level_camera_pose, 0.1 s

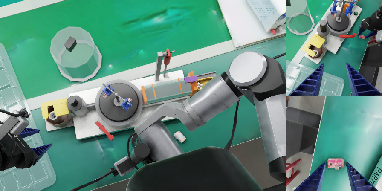R 0 1105 68, -17 98 -11, -54 0 84, 50. L -264 927 100, 54 77 34, 69 -17 -71, 52. Camera 1119, 0 97 23, 100 0 0
R500776267483598489446500584050 L434732275554577534569483429052

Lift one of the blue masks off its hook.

hold
